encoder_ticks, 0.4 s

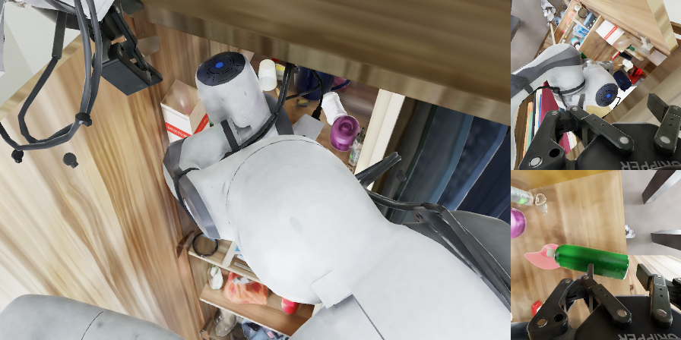R joints -58 -24 100 -131 14 133 -40, 400 97 51, 15 -18 -97, -94 28 -19, 66. L joints -3 -63 5 -131 -6 95 62, 282 220 468, 45 -18 -88, 82 47 32, 88. Camera -105 6 835, 56 13 -82, 22 -98 0
1390,1778,3191,557,2206,3566,1593,66,2015,1333,2106,562,1980,3131,2759,88

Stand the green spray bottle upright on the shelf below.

1301,1907,3289,550,2032,3583,1043,65,2015,1333,2106,562,1980,3131,2759,88
